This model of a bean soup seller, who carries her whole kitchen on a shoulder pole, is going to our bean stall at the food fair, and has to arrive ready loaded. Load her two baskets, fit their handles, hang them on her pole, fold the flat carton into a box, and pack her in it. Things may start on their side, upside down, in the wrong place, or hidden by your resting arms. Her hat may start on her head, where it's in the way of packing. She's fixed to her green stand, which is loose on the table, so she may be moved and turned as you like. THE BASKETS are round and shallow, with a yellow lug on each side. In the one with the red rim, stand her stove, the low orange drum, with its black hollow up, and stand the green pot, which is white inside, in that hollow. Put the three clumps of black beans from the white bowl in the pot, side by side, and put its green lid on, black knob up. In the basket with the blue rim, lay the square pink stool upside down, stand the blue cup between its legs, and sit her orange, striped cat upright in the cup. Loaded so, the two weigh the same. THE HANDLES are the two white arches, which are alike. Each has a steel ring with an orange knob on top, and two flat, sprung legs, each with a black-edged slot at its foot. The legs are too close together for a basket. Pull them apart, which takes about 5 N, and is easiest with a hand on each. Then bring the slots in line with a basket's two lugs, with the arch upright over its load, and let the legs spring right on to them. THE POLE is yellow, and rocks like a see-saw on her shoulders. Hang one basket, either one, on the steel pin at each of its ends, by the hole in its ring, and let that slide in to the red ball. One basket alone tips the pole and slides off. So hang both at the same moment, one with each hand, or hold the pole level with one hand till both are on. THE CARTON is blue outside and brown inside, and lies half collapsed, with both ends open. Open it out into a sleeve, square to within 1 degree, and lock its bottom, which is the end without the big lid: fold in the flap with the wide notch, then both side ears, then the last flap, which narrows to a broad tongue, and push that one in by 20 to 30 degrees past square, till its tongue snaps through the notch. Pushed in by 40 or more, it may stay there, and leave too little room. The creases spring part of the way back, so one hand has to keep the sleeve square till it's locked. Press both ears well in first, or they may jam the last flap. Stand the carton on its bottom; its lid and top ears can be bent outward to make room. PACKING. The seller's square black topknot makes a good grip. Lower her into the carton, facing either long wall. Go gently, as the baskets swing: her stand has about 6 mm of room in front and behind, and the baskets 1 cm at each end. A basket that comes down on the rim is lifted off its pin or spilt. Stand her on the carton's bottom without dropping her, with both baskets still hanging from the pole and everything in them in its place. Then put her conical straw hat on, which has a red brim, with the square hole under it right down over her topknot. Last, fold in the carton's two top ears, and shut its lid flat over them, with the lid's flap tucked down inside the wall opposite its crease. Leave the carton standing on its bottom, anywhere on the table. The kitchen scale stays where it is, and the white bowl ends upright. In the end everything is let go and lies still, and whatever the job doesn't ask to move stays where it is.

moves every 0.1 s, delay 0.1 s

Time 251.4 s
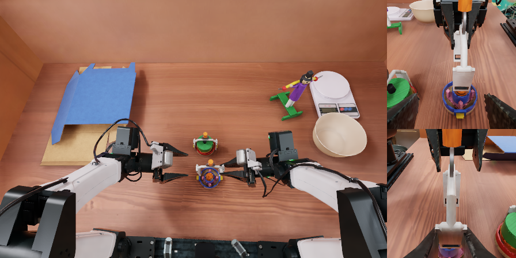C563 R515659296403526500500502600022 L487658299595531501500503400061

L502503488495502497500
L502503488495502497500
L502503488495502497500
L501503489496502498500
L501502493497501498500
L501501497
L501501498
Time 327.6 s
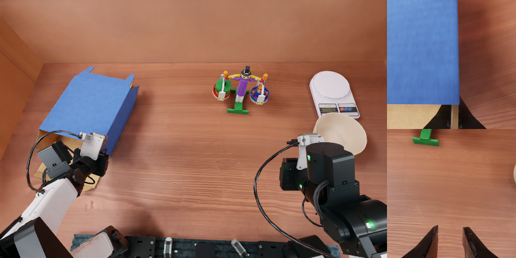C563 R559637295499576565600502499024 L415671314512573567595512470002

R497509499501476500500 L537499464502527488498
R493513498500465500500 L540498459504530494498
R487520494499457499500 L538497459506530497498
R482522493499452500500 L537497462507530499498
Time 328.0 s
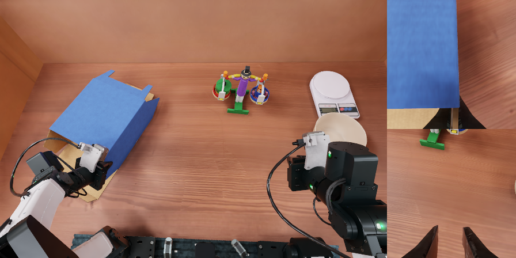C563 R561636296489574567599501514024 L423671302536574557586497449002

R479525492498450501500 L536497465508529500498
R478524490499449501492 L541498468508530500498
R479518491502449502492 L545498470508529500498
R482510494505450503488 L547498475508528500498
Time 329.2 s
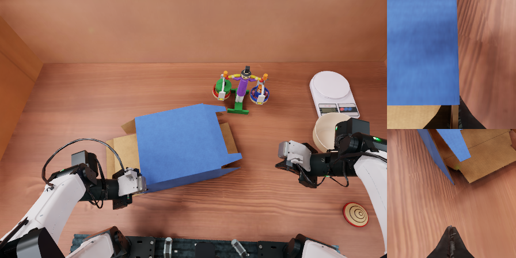C563 R555652296437576518526499596000 L455671284567573511516501401002

R493507492497498504500 L537500506498522496498
R494507492497499504500 L526500502498514496498
R494507492496500504500 L514500498498505497498
R494507492496500504500 L506500495497500497498
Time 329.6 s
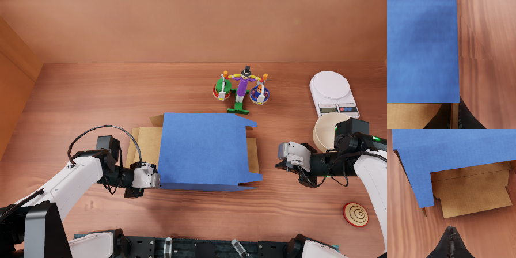C563 R555652296437576517524498597000 L464671287569572496493502400002

R494507492496500504500 L506500493497500497498
R494508492496500504500 L505500494497500497498
R494507492496500504500 L505500494497500497498
R494507492496500504500 L505500494497500497498
R494507492496500504500 L505500494497500497498
R494507492496500504500 L505500494497500497498
R494507492496500504500 L505500494498500498498
R495506493497500504500 L505500495498500498498
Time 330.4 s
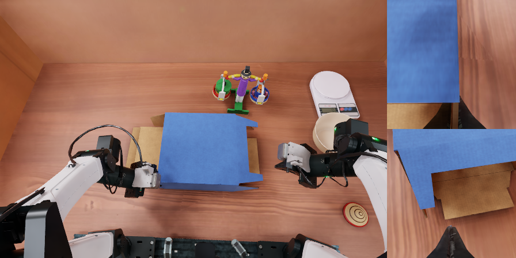C563 R554652296436575517524499597000 L465671288570572496493502400002

R496504496498500503500 L504500495498500498498
R498502498 L503500495497499498498
L503500495497499498498
L503500495497499498498
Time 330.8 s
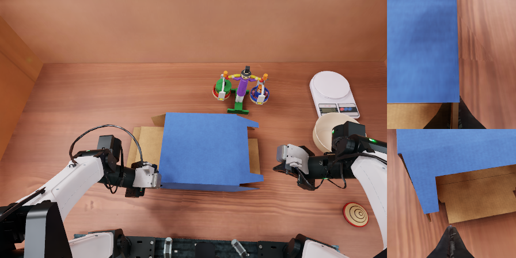C563 R554653295435574515524501597000 L465671288570572496492502400002

L503500495497499498498
R499501499 L503500495497499498498
L503500495498499498498
L503500495
L502500495
L502500495
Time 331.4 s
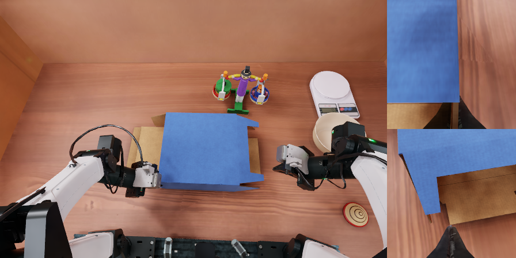C563 R553653294434574515524501597000 L465671288570571496493502400002

L502500495
L502500495
L502500495
L502500495
L502500496
L501500497
L500500498
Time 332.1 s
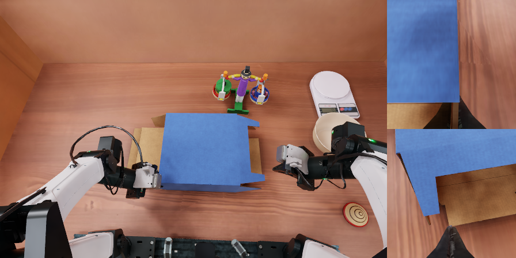C563 R553653294434574515524502597000 L466671287571570495493500400002

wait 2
R487497495499493497500
R474493491499486495500 L500500500499500501498
R470496491500484493500
R476499493501487492500
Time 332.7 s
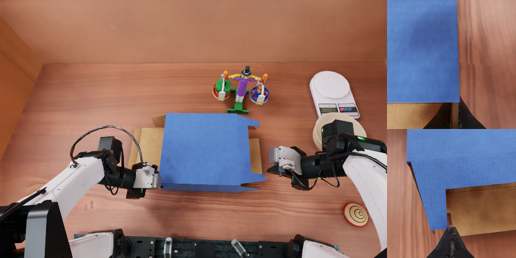C563 R547654293433574507513503599000 L466671286571570495493500400002

R487510499502493493500
R495521503502498494500
R495527499500501496500
R491529496497501496500
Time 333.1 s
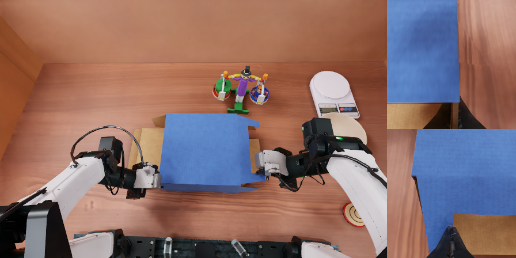C563 R541657293435576504504499600000 L466671286571570495493499400002

R486526495496501496500
R483524495495502496500
R479519496495502497500
R477516496495503497500
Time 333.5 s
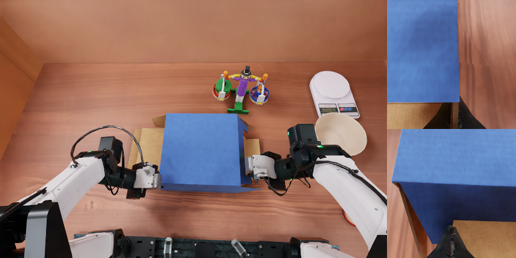C563 R537664293436577504503497600000 L466671286571570495493499400002

R477511496495503497500
R478507495495504498500
R495501496495504498500
R511496497495504499500
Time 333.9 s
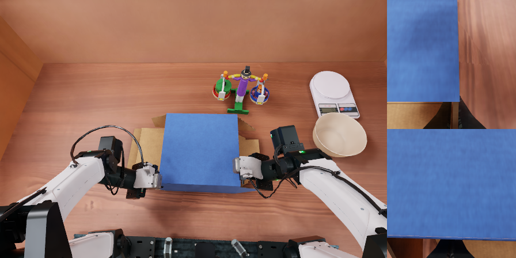C563 R529668293437578503503498600000 L466671286570571495493499400002

R522492500497502499500
R526488505
R526487500505503500500
R526489489507506501500
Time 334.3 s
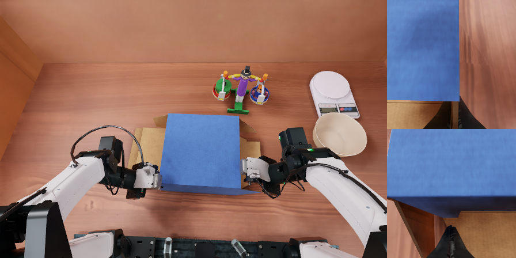C563 R535668290438579499508507599000 L466671286570571494493499400002

R522491483507507500500
R521496475505508500500
R522500472503510500500
R516500479502507500500
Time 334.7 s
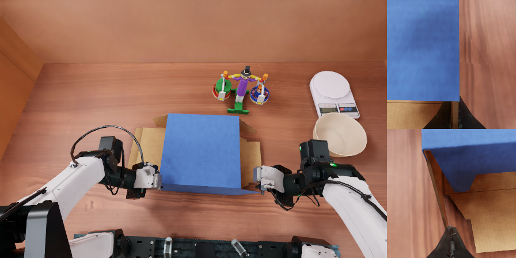C563 R543667282438578508518504598000 L466671286570571494493499400002

R501510491504502499500
R489521496503499499500
R486524500
R487520505497502500500
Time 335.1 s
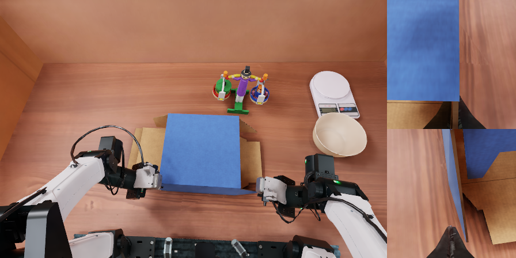C563 R544672279439578513520499598000 L466671286570571494493499400002

R492513516496503500500
R495508520496503500500
R493502526497503500500
R491495535
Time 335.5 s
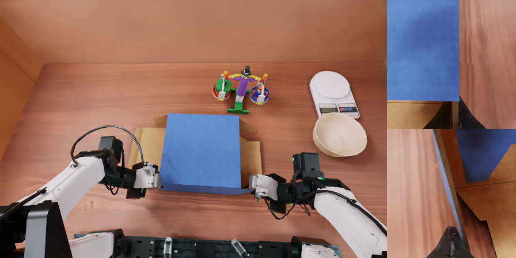C563 R541678282438578510521503598000 L466671286570571495493499400002

R485493536
R482493534502502499500
R478493529501503499500
R476493527501503499500
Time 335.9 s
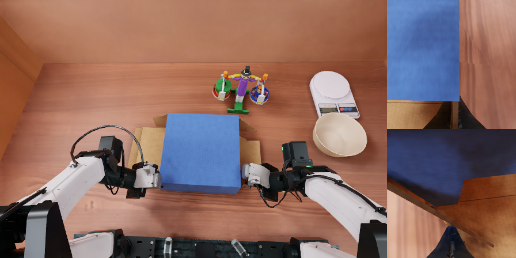C563 R537678289438578510520503598000 L466671287571571495494499400002

R474492522501503499500
R472490518502503500500 L501500498
R489486518502504500500 L501500498
R505481519502504501500 L501500498
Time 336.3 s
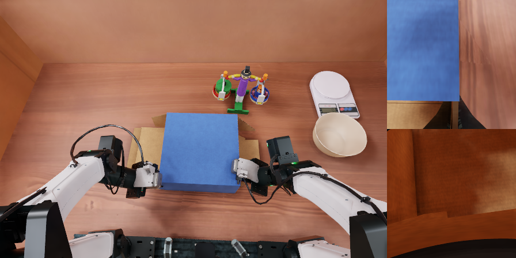C563 R530679293440579509520503598000 L466671287570571495494499400002

R516477520502503502500 L501500498
R522476520504501502500 L501500498
R518478532507500502500 L501500498
R513481544508500503500 L501500498
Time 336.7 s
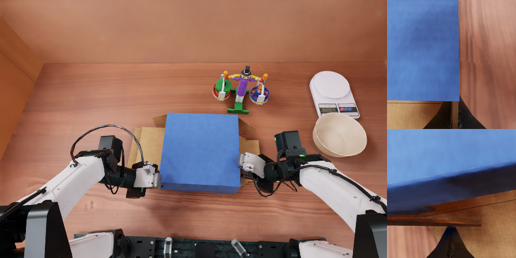C563 R534676295440579509525508597000 L466671287570571495494499400002

R509485545507501503500 L501500498
R510487544505502503500 L501500498
R510487545504503503500 L501500498
R510487544504503503500
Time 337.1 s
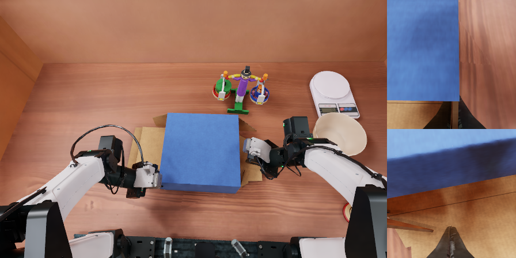C563 R539672308438577514526504596000 L466671287571571495493500400002

R510487544504504504500 L500501498
R511487545504504504500 L500501498
R511488543503504503500 L500501498
R511488544503504503500 L500501498
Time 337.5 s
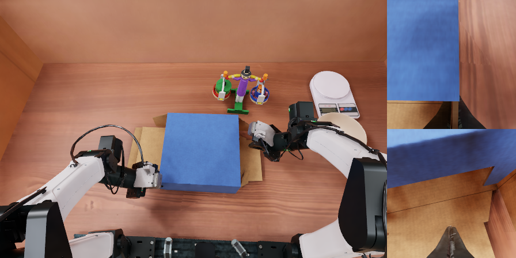C563 R542671322436574518530503595000 L466671287571571495493500400002

R512487545503504503500
R512488542503504503500 L500501498
R512487543503505504500
R512488545502505504500
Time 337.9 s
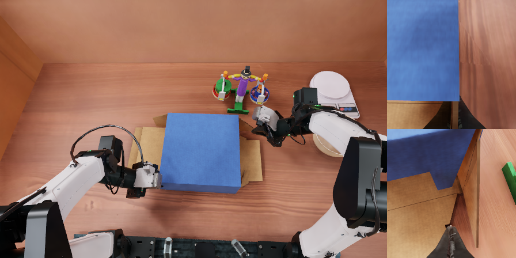C563 R546669334434572522533502594000 L466671287571571495493500400002

R511488542501505504500
R503499535501504503500
R494508527501504502500
R487519516500503502500
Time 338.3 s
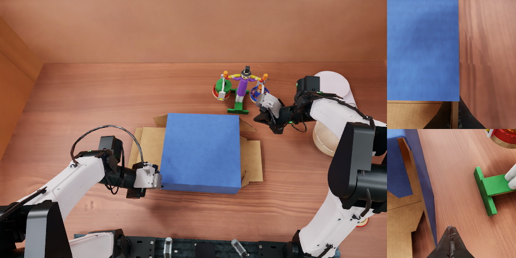C563 R549669345433570525536501593000 L466671287571570495493500400002

R483523507
R484519489497501501500
R489515474495501501500
R491507470496501500500
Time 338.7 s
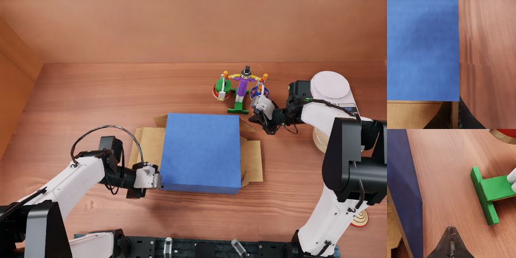C563 R545676346432569527538501593000 L466671287571570495493500400002

R489495473
R483486478503501500500
R479485481504501499500
R475488482
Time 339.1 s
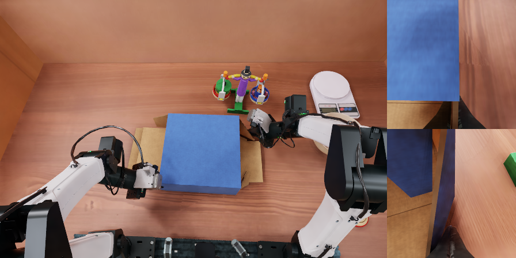C563 R542680336432569525538503593000 L466671286571570495493500400002

R472490484
R470490489
R468490492
R482486491
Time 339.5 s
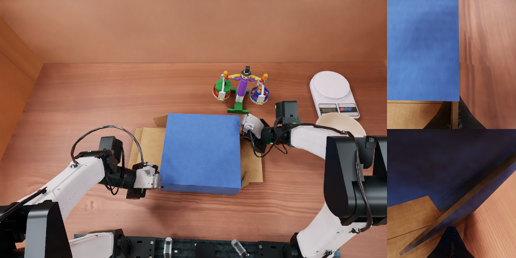C563 R535679332434570528539500592000 L466671286571570495493499400002

R499481491498500503500
R513476493
R520472496503500502500
R526477491507502503500
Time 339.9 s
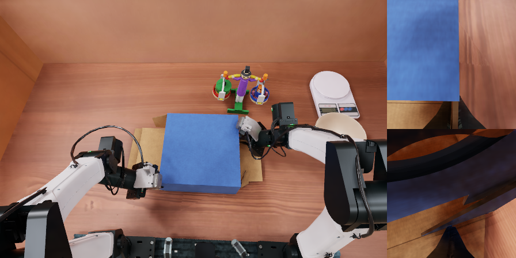C563 R534678328433571523539507592000 L466671286571570495494499400002

R526483484508503504500
R523490478507503504500
R514491487506501503500
R512490491507501502500
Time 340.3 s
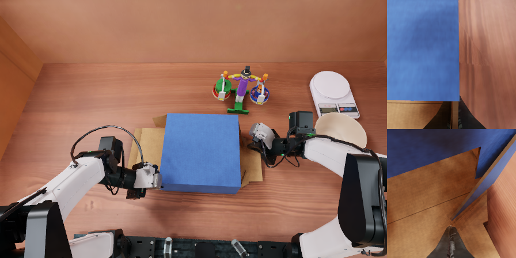C563 R542676321432568527543507590000 L466671286571570495494499400002

R511490493507501502500
R513491492506502502500
R511491494506502502500
R509491496506501501500
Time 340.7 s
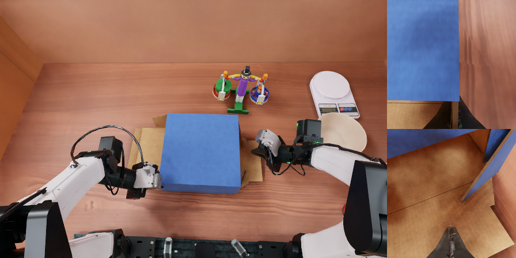C563 R545676316431566530545506589000 L466671286571570495494499400002

R508491497505501501500
R508491498505501501500
R508491498505501501500
R507492497505501500500
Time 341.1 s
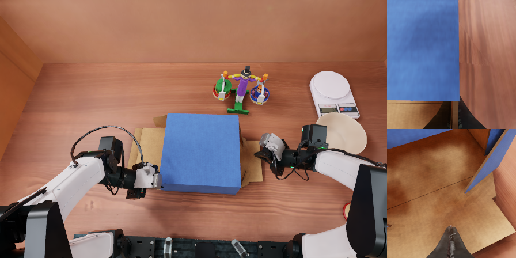C563 R548677314430564532546505589000 L466671286571570495494499400002

R506492498505501500500
R505492501504501500500
R504491504504500500500
R503491504504500500500
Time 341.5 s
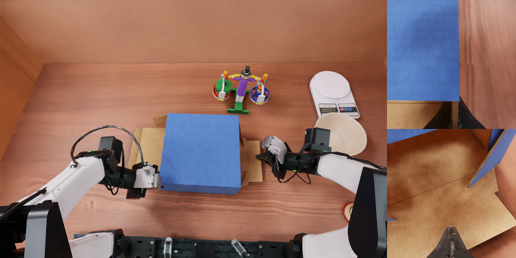C563 R548677312430563533546505589000 L466671286571570495494499400002

R503492504504500499500
R503492504503501499500
R503492504503501499500
R503492504503501499500
R503492504503501499500
R503492504503501499500
R503492504503501499500
R503492504503501499500
R503492504503501499500
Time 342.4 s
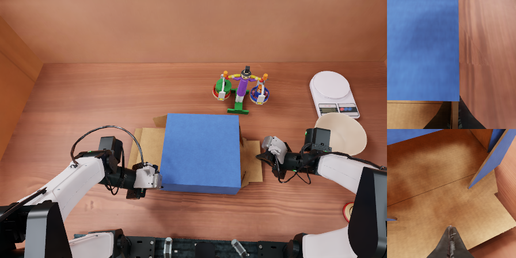C563 R548676312430563533546504589000 L466671286571570495493499400002

R503494504
R502497503
R502499502
R502499502
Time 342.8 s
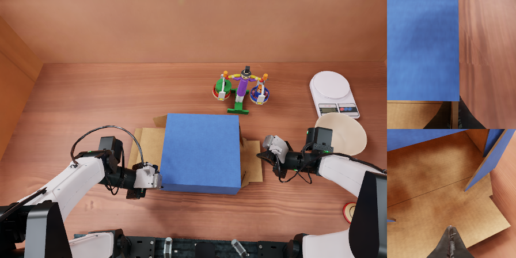C563 R549675312430562535546502589000 L466671286571570495493499400002

R501499502
R501499502
R501499501
R501499501
R501499502
R501499502
R501499501
R501499502
R501499501
R511500490501502501500
R520502479502504503500
R522503474503504504500
R520505471504503505500
R520505470506502505500
